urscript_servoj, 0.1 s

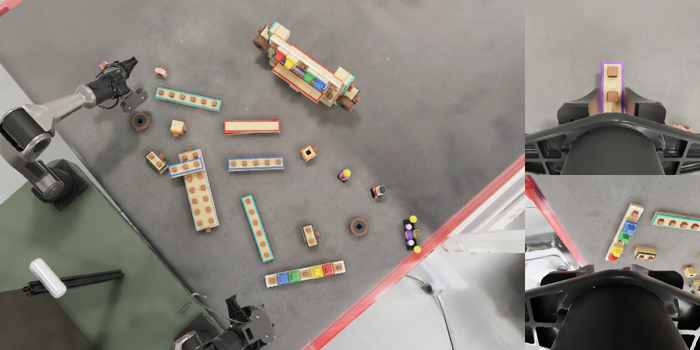R joints -10 45 -43 -3 57 4, 197 -348 213, 55 -12 -83, 23 97 1, 44. L joints 3 105 -59 38 53 73, 320 425 66, 5 50 -87, 100 -6 3, 31. Camera 304 -226 1498, 10 10 -99, 74 -68 0
servoj([-0.1810, 0.7819, -0.7466, -0.0496, 0.9991, 0.0650]) # right
rq_move(125) # right
servoj([0.0547, 1.8265, -1.0337, 0.6581, 0.9308, 1.2684]) # left
rq_move(163) # left

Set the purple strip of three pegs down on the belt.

rq_move(123) # right
servoj([0.0708, 1.8346, -0.9402, 0.6942, 0.8972, 1.1823]) # left
rq_move(203) # left
